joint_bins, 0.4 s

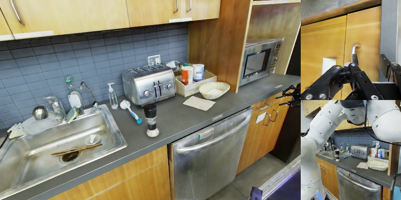R joints -44 42 -30 -117 81 102 -53, 336 -418 -27, 73 39 -56, 59 4 81, 40. Camera -13 612 450, 81 -38 -44, -47 -88 -10

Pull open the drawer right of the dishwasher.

121 136 131 137 132 125 130 117
